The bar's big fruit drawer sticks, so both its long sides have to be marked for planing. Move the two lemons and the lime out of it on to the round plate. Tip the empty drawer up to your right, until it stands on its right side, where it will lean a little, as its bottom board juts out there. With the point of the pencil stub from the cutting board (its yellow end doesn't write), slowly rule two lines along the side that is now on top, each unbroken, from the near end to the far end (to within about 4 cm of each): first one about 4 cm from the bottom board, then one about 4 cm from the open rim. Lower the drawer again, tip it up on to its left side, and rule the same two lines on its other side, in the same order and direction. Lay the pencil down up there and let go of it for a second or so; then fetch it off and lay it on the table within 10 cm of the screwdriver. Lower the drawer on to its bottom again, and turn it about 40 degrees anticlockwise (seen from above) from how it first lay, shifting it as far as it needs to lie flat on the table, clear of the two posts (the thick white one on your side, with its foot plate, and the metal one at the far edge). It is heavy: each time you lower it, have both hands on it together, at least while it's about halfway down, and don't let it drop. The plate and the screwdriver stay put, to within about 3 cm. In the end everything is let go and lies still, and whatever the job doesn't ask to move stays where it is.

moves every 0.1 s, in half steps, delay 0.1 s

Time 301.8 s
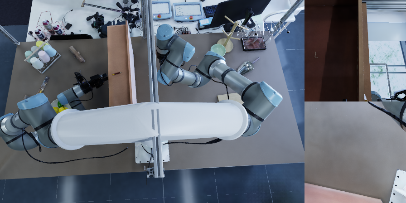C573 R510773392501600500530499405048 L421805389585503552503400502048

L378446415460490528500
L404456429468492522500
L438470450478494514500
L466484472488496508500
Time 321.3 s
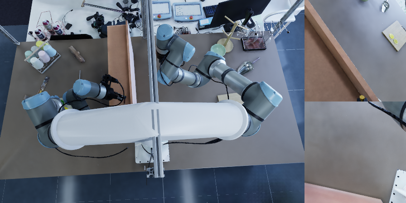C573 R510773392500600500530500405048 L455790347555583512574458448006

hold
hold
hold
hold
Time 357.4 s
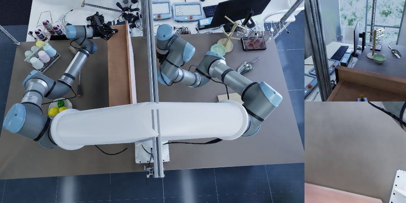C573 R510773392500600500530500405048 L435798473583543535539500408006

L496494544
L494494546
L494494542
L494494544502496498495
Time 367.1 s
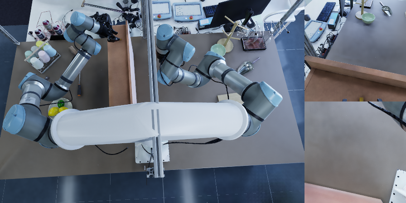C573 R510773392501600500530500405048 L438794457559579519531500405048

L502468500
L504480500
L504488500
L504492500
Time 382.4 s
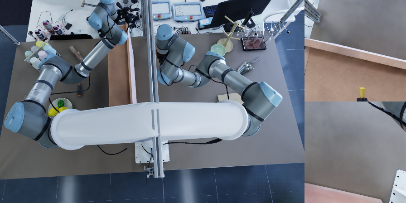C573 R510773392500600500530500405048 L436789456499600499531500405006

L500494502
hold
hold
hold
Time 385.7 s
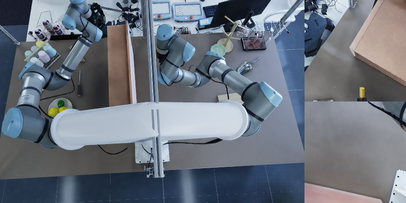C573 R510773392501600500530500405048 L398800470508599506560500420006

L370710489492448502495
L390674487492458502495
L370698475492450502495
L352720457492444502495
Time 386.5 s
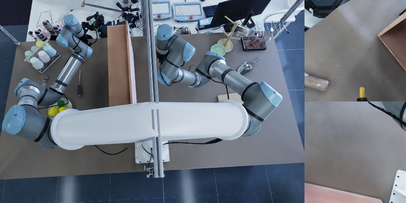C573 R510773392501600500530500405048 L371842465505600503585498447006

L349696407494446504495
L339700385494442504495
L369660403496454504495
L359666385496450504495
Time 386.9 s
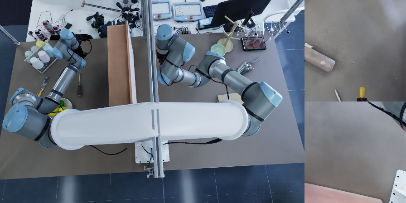C573 R510773392501600500530500405048 L354866454503600502594498467006

L355660373496448504495
L351658363496448504495
L381620389496458502495
L391604393498462502495
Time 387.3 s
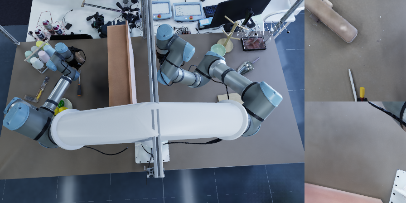C573 R510773392501600500530500405048 L338885441501600501599499487006

L407584405498468502495
L426564424498474502495
L446544444498482502495
L466528464498488502495
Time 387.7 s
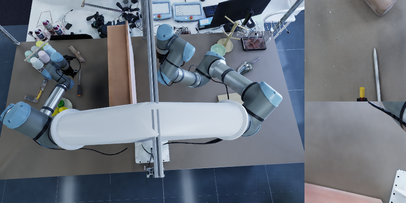C573 R510773392501600500530500405048 L327896430500600500600500501006

L478516480500494500495
L486508488
L490504492
L492502494
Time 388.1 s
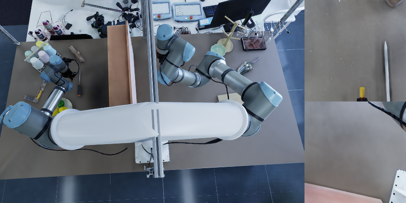C573 R510773392501600500530500405048 L324898427500600500600500504006

L494502496
L496502498
hold
hold
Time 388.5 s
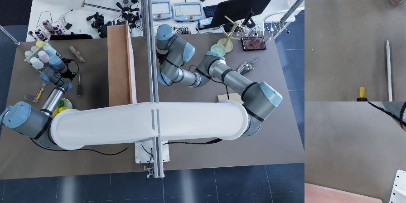C573 R510773392501600500530500405048 L323899426500600500600500504006

hold
L502510502
L502522502
L502534502
L504534502
L504536502
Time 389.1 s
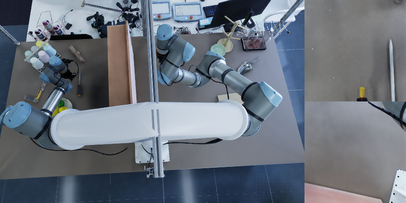C573 R510773392501600500530500405048 L323901426500600500600500505006

L504536502
L504530502
L504526502
L506520502
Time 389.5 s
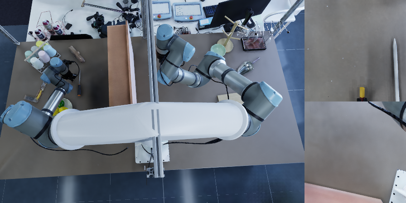C573 R510773392501600500530500405048 L323905426500600500600500505006

L506516502
L506512502500500500525
L504508502500500500525
L504504502500500500525
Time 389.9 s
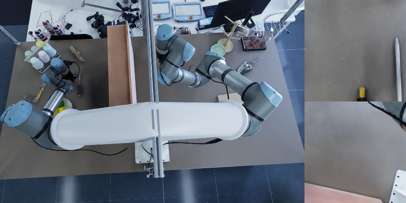C573 R510773392501600500530500405048 L323907426500600500600500505006

L504502502500500500525
L504502502500500500513
L504500502
L504500500
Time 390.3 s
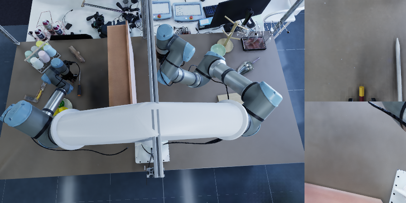C573 R510773392501600500530500405048 L323908426500600500600500505031

hold
hold
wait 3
L498488500500500500518
L498476500500500500518
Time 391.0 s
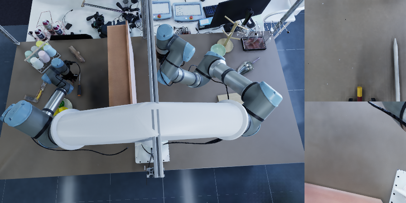C573 R510773392501600500530500405048 L324907426500600500600500505030

L496466500500500500518
L496460500500500500518
L496456500500500500506
L496454500
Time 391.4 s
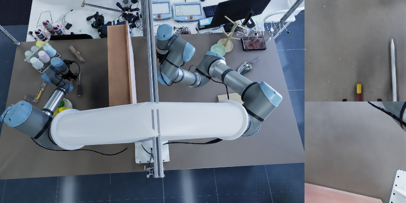C573 R510773392501600500530500405048 L324904426500600500600500505048

L496452500
L496454500
L496466500
L498478500
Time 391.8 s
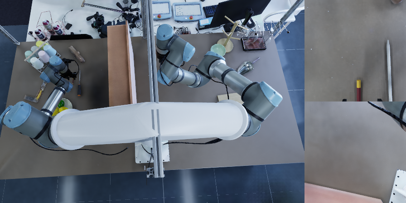C573 R510773392501600500530500405048 L324899426500600500600500505048

L498486500
L498492500
L496496500
L496498500
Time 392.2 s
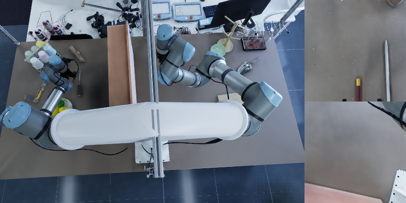C573 R510773392501600500530500405048 L324897426500600500600500505048

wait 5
R498504502500496502500
R496514504502490502500
R490530508506476506500
R486550512510462508500
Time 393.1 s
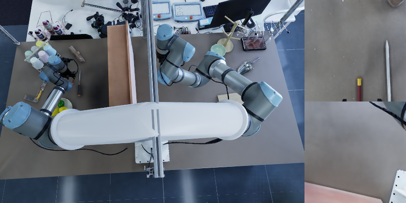C573 R510773392500600500532500405048 L323897426500600500600500505048

R480570514514446510500
R474586514518430512500
R470600510522416516500
R466608502526404518500
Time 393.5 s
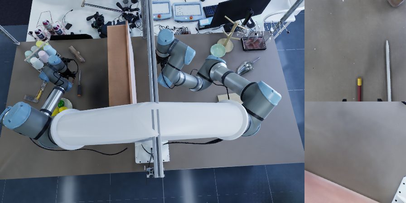C573 R508781394495600505550506414048 L323897426500600500600500505048

R462612492532394520500
R462610480536388522500
R462604466540384524500
R464594450546382526500
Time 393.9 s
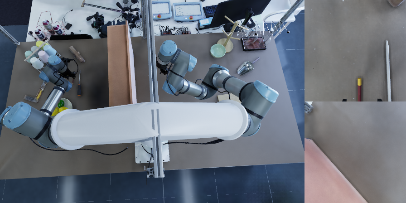C573 R503795393481597513583523449048 L323897426500600500600500505048

R466580436550382528500
R472564422552384530500
R478544412556388530500
R487526404556394532500
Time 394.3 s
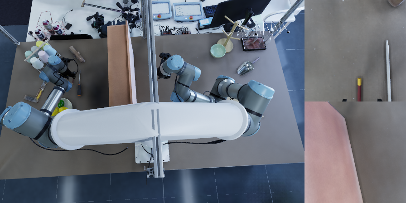C573 R499804387465592518593537493048 L323897426500600500600500505048

R495508398558402532500
R501492398556410532500
R507478400556420532500
R513468406552430530500
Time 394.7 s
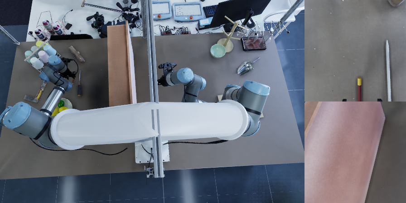C573 R498807375445581519580545541048 L323897426500600500600500505048

R514462416546440528500
R516460428540450524500
R514464442532462520500
R512472456524472516500
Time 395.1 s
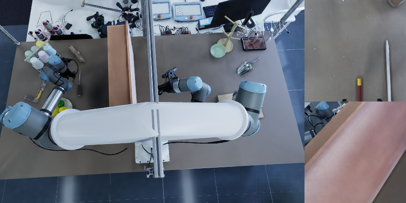C573 R499803365431570518560542568048 L323897426500600500600500505048

R508480472516484510500
R506488484510490506500
R502494492504496504500
R502496496
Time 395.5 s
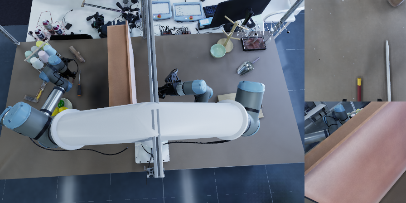C573 R500800361426565517551539576048 L323897426500600500600500505048

hold
hold
hold
hold
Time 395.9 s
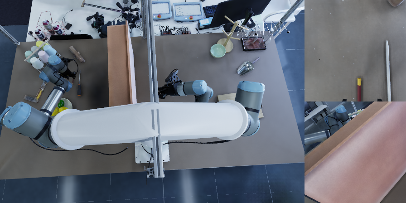C573 R501800361425564517551539577048 L323897426500600500600500505048

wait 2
R496502498502498500500
R490506496506494502500
R482510492514486508500
R472516488522480512500
R466524482530472518500
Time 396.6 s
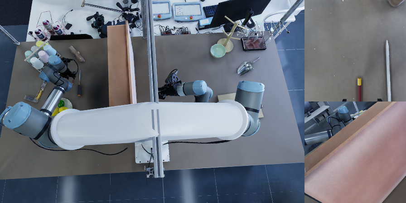C573 R500800360424563516548538579048 L323897426500600500600500505048

R462528474536468522500
R464534468542464528500
R470536462546464530500
R480538456548464534500
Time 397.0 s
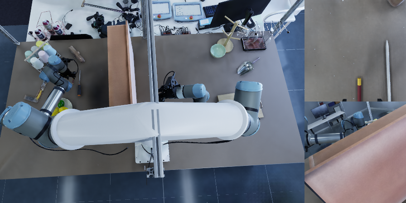C573 R495803357417553514534530589048 L323897426500600500600500505048

R492538454548468534500
R504536452548470534500
R514534454544474532500
R520530458540480528500
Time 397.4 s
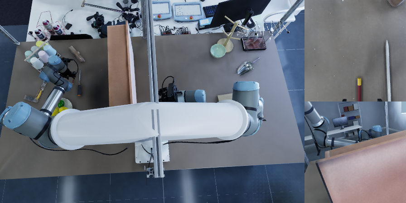C573 R494807352408538510517516597048 L323897426500600500600500505048

R522526466532484524500
R520520474524490518500
R514514484516494512500
R508510492510496506500
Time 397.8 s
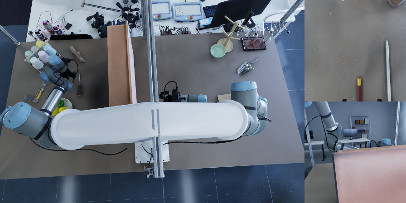C573 R496810347404527508509503600048 L323897426500600500600500505048

R504506496506498504500
R502504500
hold
hold
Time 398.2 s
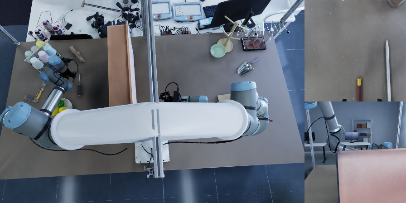C573 R497810346403524508508500600048 L323897426500600500600500505048

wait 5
L504498502
L514494504506500500500
L532488508514500498500
L556476514522498494500
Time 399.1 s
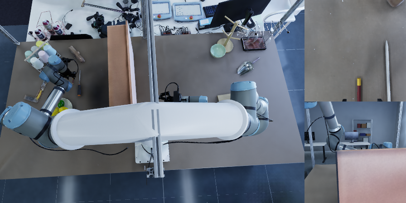C573 R497811347403524508508500600048 L324896426500600501600500505048

L580466514532496490500
L606448515540496484500
L634430511548494476500
L658406505554492468500
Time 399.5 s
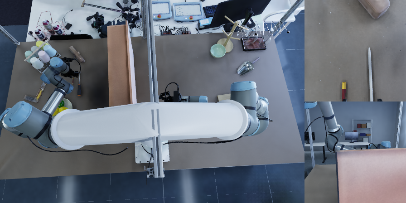C573 R497811347403524508508500600048 L333892428504599513600495506048

L680382493556490456500
L698356479558488446500
L710330461556488434500
L664360463542490446500
